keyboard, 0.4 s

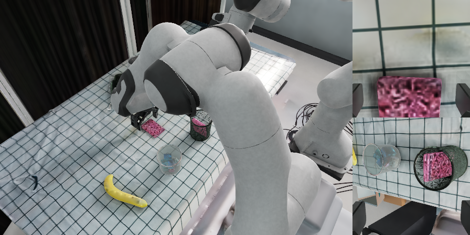R 140 604 705, -35 82 -45, 51 57 64, 85. L -127 865 697, 0 100 0, 67 0 74, 85. Camera 880, 0 77 64, 100 1 0

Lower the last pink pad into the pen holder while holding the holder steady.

L> d1 r1 s1 x1
